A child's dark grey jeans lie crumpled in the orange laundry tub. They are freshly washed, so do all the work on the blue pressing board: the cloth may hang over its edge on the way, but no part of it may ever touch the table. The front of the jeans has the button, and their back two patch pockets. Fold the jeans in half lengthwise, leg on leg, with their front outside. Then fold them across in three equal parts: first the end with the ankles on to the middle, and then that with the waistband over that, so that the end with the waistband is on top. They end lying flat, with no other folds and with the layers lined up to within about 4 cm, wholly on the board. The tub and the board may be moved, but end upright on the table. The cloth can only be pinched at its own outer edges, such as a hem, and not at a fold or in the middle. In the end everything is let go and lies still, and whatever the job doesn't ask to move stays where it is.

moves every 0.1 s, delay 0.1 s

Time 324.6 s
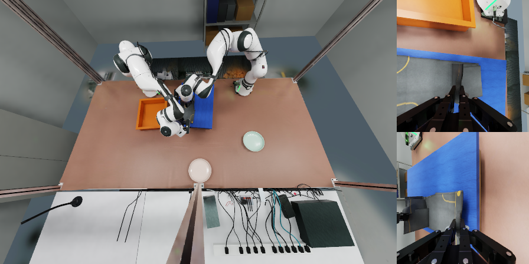C570 R462735357518581555494557418012e396626411 L466724403487590542507458591012e559629453

L496514493
L496513494
L497513494
L496511494
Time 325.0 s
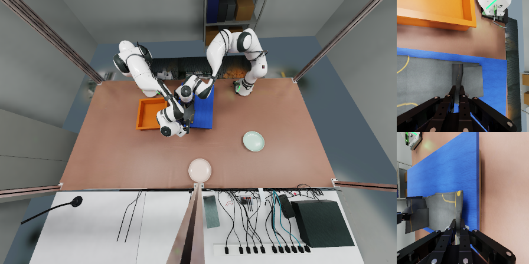C570 R462735357518581555494557418012e396626411 L466725403487590543507458590012e558630453

L497508494
L498507495
L500507497
L500507499
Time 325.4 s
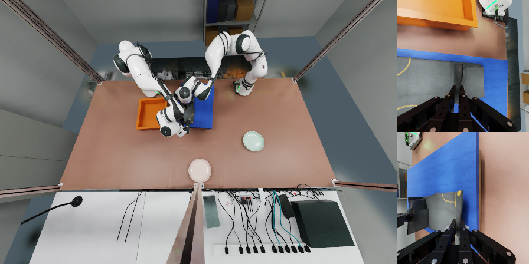C570 R462735357518581555494557418012e396626411 L465726402488589543507458590012e557633452

L501506499
L500505499
L500504499
L500503500
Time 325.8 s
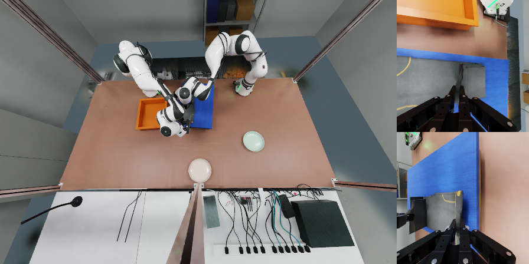C570 R462735357518581555494557418012e396626411 L465727401489590543507458590012e556633451

L500502500
hold
hold
hold
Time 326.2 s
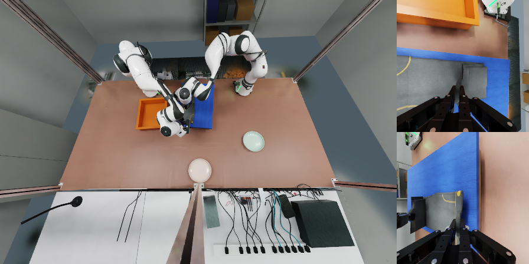C570 R462735357518581555494557418012e396626411 L465728401489590543507458590012e556633451

hold
hold
hold
hold
L500499501500500500523
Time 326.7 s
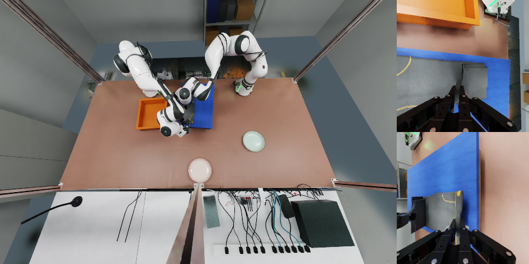C570 R462735357518581555494557418012e396626411 L465728401489590543507458590012e556634451

L500499501500500500523
L500499501500500500523
L500498500500500500513
L500497500
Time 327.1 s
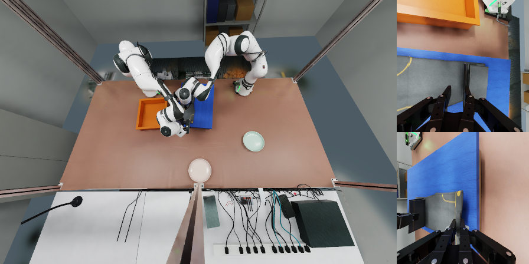C570 R462735357518581555494557418012e396626411 L465728402489590543507458590035e556634452

L500497500
L500497500
L500497500
L501497500
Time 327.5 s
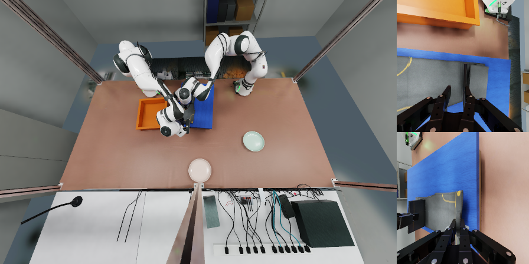C570 R462735357518581555494557418012e396626411 L465728402489590542507458591035e556634452

L501497500
L501498500
L503485494
L505472488
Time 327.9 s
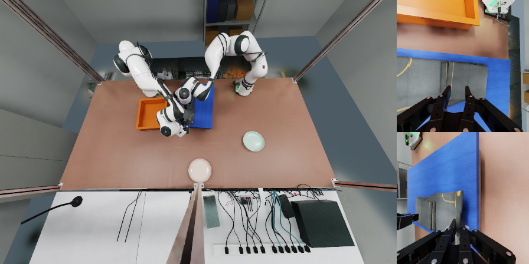C570 R462735357518581555494557418012e396626411 L464728401489590542507458591035e556634451

L517465484497500499500
L530463482494500497500
L534470485493500497500
L541477491493499496500
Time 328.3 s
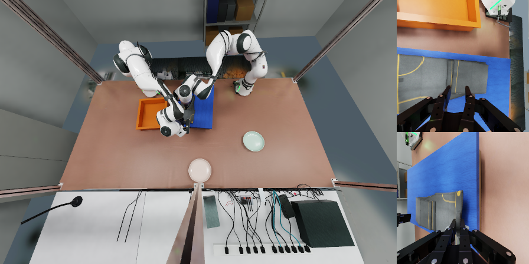C570 R462735357518581555494557418012e396626411 L468718394489592537507464593035e559630452

L547485495494499497500
L552490494493500497500
L542495498495500498500
R500488503496500500490 L544495498496501499500
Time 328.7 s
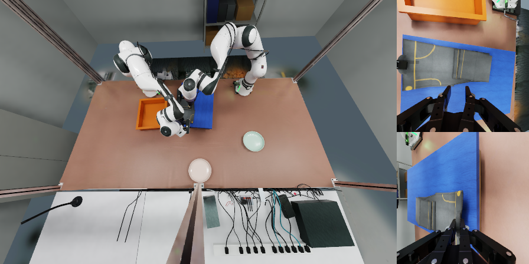C570 R462735357518581555494557418012e396625412 L479713390492595529504471596035e564623456

R501476505493500501490 L546496496496502499500
R501464509489500501490 L552495493495502498500e528474515
R500466510491500501490 L544496497497503499500e524478513
R499466515490500501490 L544496497497503499500
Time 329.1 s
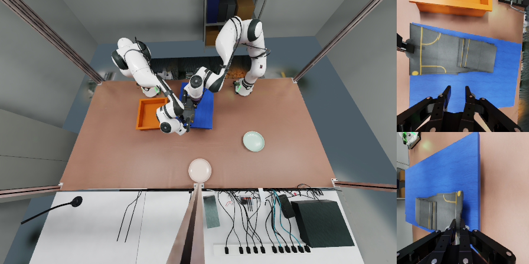C570 R463730357517585550494551414012e395621416 L489711387493597525502475597035e569617459

R497468517489501501490 L546498496496503499500
R497469518487501501490 L550498494495503499500
R497476516490501501490 L542499498497503499500
R497475520489501501490 L543498500498503500500
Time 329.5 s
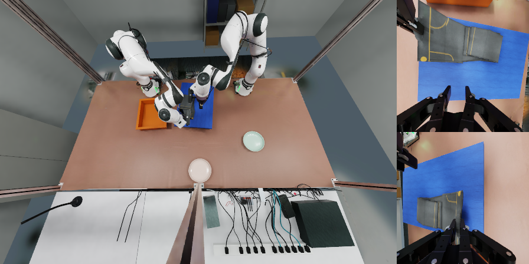C570 R463718362516591538494540408012e390611427 L502708382495598518502482598035e576612462

R497475522488501501490 L545499498497503500500
R497474524487501501490 L550499496496503499500
R498478522490500500490 L541501500498503500500
R498478525489501500490 L540502501498503500500
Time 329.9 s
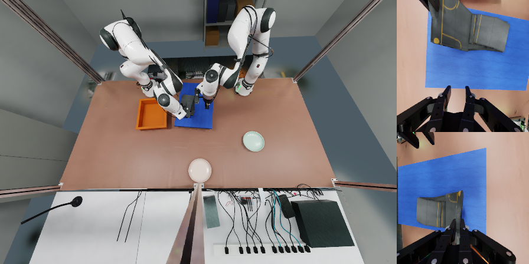C570 R464711368515595527494528404012e384604437 L514705378496599513502488599035e584606464

R498478526488501500490 L542502499497503499500
R498478529487501501490 L546502497496503499500
R498482525490501500490 L536504501498502499500
R498482528490501500490 L537507501497502499500
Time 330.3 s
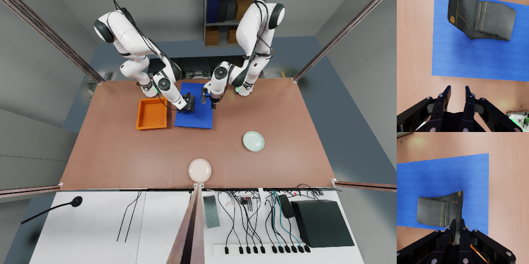C570 R464706375515598516494517402012e378599446 L525703375497600508502492600035e592603465

R498484529489501500490 L539509498495503498500
R499484532487501501490 L546508493492503496500
R500487527490501500490 L540508494492503496500
R500488532489501500490 L530507497493503495500
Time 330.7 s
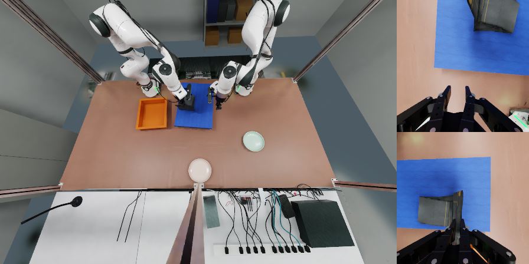C570 R465701385513599503494504400012e369596456 L536703372496600504502496600035e597601469

R499489534487501500490 L518506501495503495500
R499490535486502500490 L511506504496502496500
R500493541486501500490 L509506504498502497500
R500496543485501500490 L508507504498502497500
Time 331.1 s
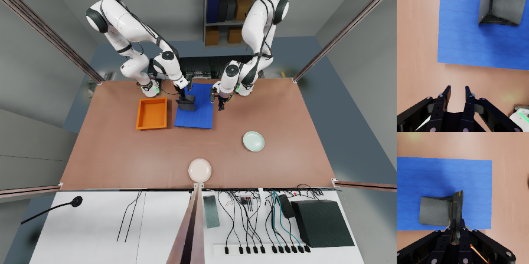C570 R466699396512599490494490401012e363595464 L538703372498600501502499600035e597601472

R499498539486501500490 L508508504499502498500
R499503539485501500490 L507507504
R500507539484501500490 L505504503
R500508535485501499490 L502501502
